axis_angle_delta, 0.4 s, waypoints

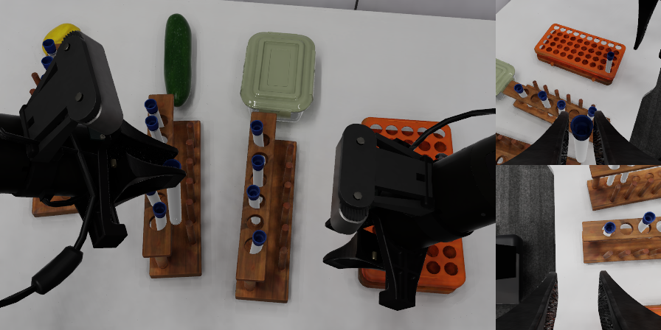R 216 -91 240, 0 53 -85, 100 -4 -2, 24. L 250 70 294, 33 -71 -62, -91 -42 0, 15. Camera 11 -25 739, 49 5 -87, 9 -100 0

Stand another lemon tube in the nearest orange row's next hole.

right position: -1.1 3.0 1.7; rotation: -0.33 -0.72 0.60 0.5; gripper: 2.5
left position: -3.0 -3.7 0.4; rotation: -0.14 -0.02 -0.99 15.4; gripper: 0.0
